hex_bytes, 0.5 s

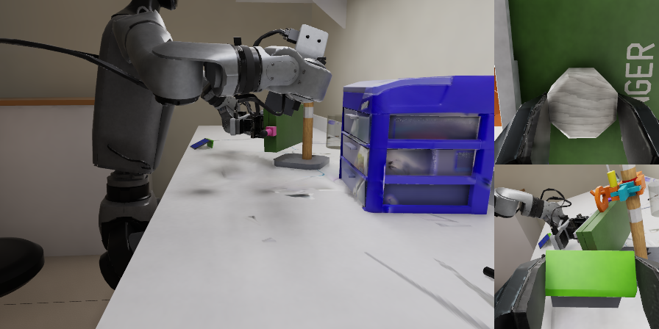R 81 -7 712, -3 0 100, 95 31 3, 54. L 76 110 1012, 69 -2 -72, 2 100 -1, 40. Camera 208, 0 21 98, 100 0 0

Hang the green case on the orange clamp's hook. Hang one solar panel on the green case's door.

6A56CB92789AC60991D7982380560B7F98087DD4C0
